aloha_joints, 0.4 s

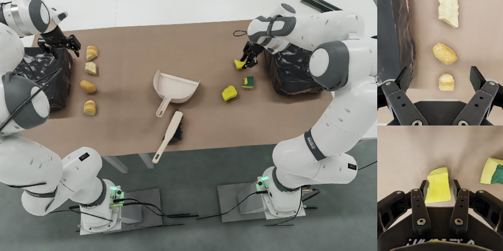R joints -19 21 21 -117 17 136 79, 595 -325 28, 0 31 -95, -100 -1 0, 46. L joints 37 -1 -32 -114 -1 114 5, 548 495 202, 0 0 -100, 7 -100 0, 86. Camera -167 13 974, 41 -2 -91, -7 -100 0
[0.643, -0.014, -0.553, -1.993, -0.012, 1.994, 0.090, 0.98, -0.334, 0.360, 0.372, -2.041, 0.295, 2.379, 1.386, 0.53]

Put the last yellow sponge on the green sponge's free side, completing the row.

[0.643, -0.014, -0.553, -1.993, -0.012, 1.995, 0.090, 0.99, -0.322, 0.265, 0.376, -2.046, 0.274, 2.294, 1.408, 0.71]
